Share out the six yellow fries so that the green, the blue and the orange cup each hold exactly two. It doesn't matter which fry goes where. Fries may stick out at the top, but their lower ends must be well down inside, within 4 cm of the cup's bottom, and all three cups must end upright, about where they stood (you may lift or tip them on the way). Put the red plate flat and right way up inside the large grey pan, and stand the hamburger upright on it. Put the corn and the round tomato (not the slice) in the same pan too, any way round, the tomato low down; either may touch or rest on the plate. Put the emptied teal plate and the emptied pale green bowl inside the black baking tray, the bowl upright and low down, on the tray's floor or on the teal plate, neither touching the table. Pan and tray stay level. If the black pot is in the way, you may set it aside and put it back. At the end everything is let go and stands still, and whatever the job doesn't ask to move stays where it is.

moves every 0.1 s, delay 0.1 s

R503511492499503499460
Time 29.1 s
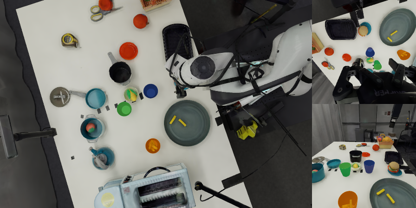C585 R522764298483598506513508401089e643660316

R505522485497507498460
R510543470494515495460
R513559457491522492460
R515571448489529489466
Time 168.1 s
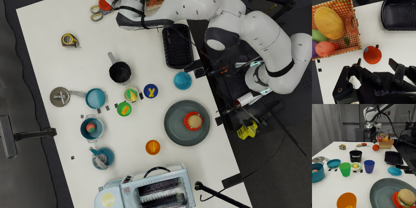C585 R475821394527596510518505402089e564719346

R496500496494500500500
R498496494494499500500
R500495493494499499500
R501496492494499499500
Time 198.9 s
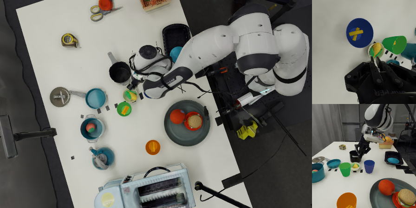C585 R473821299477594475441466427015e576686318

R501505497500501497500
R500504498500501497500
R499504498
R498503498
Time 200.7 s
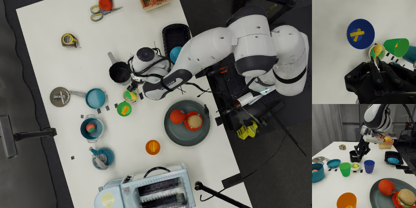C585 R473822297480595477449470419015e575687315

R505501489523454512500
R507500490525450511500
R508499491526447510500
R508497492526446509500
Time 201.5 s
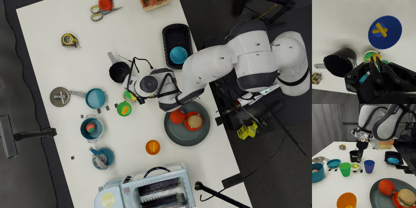C585 R475825291476597506547517413015e576687304

R508497489523453499500
R508499490520458497500
R506511487513472497500
R504522483508482497500
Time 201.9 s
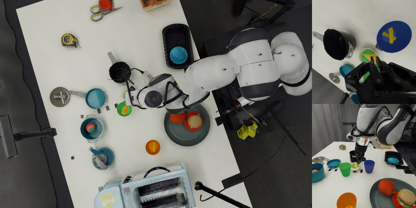C585 R476825287472595515577532445015e576688298

R500529488504490498500
R495532492502494499500
R491527497501496500500
R489522499500496501500
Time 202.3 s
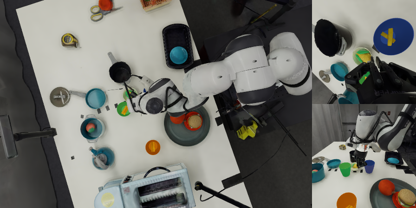C585 R477833285474595518581532451015e574691295

R490514498499497502500
R492508496498497502500
R494503495498497502500
R495501494498497502500
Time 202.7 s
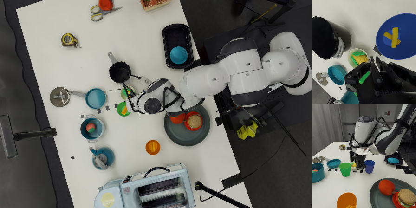C585 R476836286474595518581532452015e572695294

R496500494498497502500
R497500494498497502500
R498501496499497501500
R500501498
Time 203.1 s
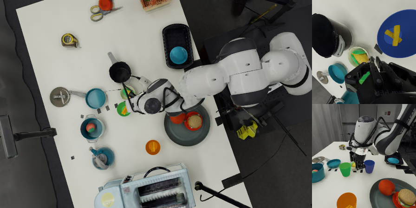C585 R475836285472595517582533452015e571695294

hold
hold
hold
hold
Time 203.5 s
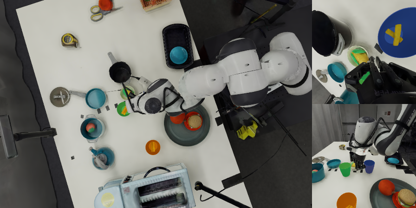C585 R475836285472595516582533454015e571695294

R504490498
R507481497
R509466496
R512452496
R511452503
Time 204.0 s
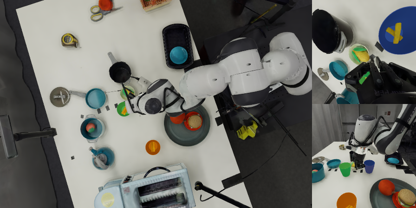C585 R474831283470594516582534454015e573693294

R509456508
R508474509500502497500
R508491508499502497500
R509500506499502496500
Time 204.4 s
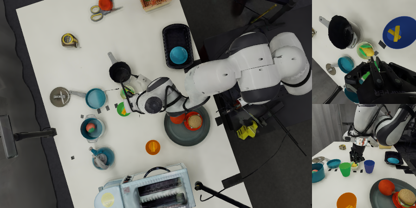C585 R472822285468593517582536455015e577687296

R510502503499502496500
R508501500499502497500
R508500499498502497500
R507500499498502497500
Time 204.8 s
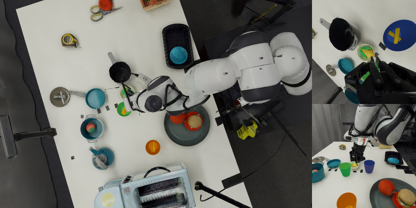C585 R473822286469594517582535455015e577687296

R507500499498502497500
R506499500499501497500
R505498500
R503497500
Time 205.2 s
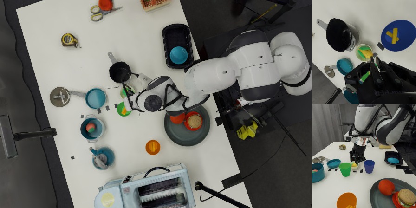C585 R474823286472595516582533453015e577687297

R502496500
R501497500
R501498500
hold
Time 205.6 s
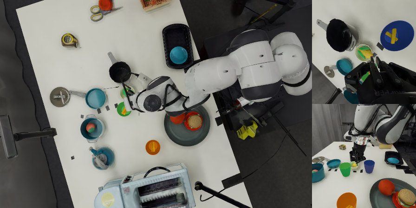C585 R475822286472595516582532453015e577687298

hold
hold
hold
hold
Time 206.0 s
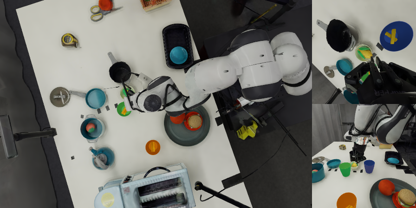C585 R475822286472595516582532453015e577686299

hold
R499500504500491499500
R499501508499482498500
R499501513499467497500
R498501516497455497500
R497502518497446500500
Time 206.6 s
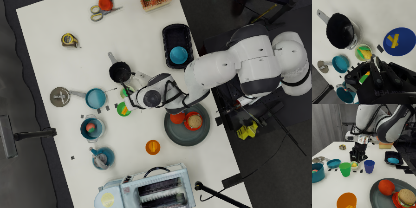C585 R475823288474596509593528477015e577686306

R497502518496441502500
R497504515497445504500
R495507512496449506500
R491518511496463506500
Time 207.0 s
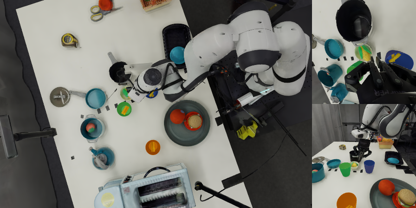C585 R476822295474596492591527530015e576687323

R487528512496476506500
R484536505497487505500
R481541498498493504500
R479537492498497503500
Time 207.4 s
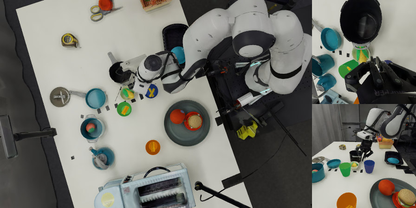C585 R476828299474595485583530547015e574691332

R479532493499499503500
R481524496500500503500
R483517499500500503500
R486512500500500503500
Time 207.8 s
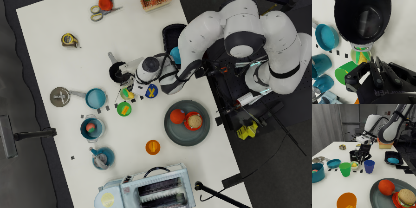C585 R474834297475595483583530548015e570696333

R487509502501500503500
R489509501501500503500
R490510501
R491510500
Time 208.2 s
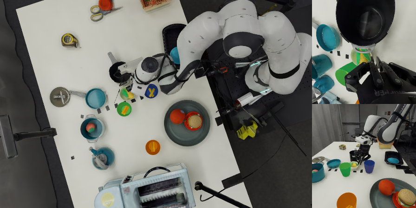C585 R472834298473595483582531549015e569698333

R494508499
R496504499
R498500500
R499498501
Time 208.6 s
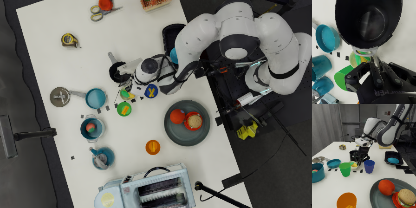C585 R470837297472595483581532548015e568700333

R500497501
R502497501
R502498501
R503498501
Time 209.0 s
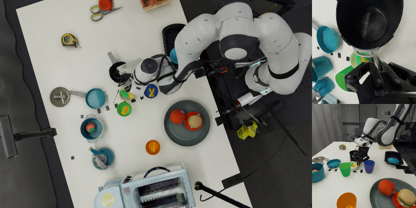C585 R470837297472595484582533548015e568700333

R503498501
R503498501
R503498501
R503498501
R503498501
R503498501
R503499500
R503499500
R502500501
hold
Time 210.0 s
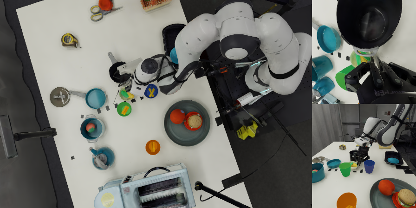C585 R470836297472595484582532548015e568700333

hold
hold
hold
R500500500499500500485
R500500500499500500485
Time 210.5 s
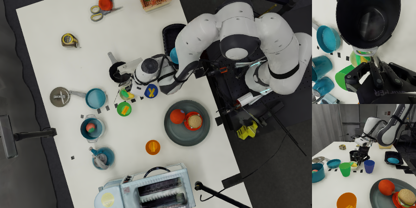C585 R470836297472595484582532548014e568700333

R500500500499500500487
hold
R500500498
R500500497
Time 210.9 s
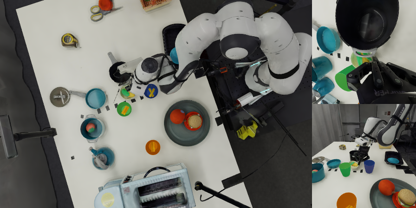C585 R471836298472595484582532547004e568700333

R500500497
R499500498
hold
hold
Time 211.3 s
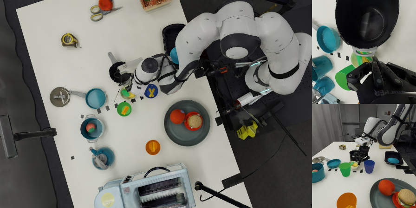C585 R471836298472595483582533547004e568699333

hold
R499500500
R499496497
R498491494
R501486492
R504481492
R512479494
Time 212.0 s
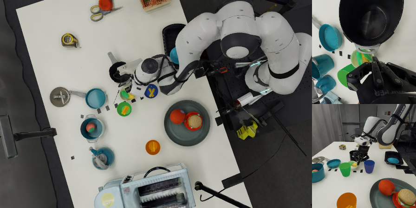C585 R470834295471594482581534548004e569698333

R520478496
R525476500
R526473503502502498496
R525465505501503498496
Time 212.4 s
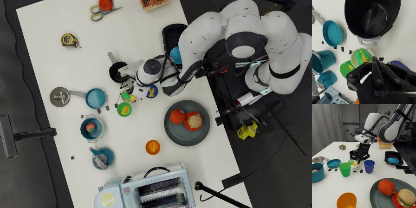C585 R474829293471594482580534549004e572693333

R523459505501503499496
R521453503501503499496
R519451502
R524450510501509495496
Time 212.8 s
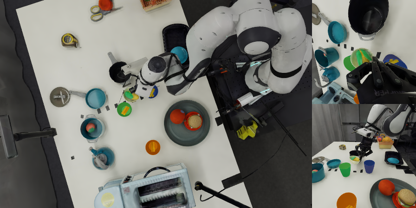C585 R478817293471594481581535547004e580685333

R529450519500517493496
R538463539499532488496
R545476554499545485496
R548490561499556484496
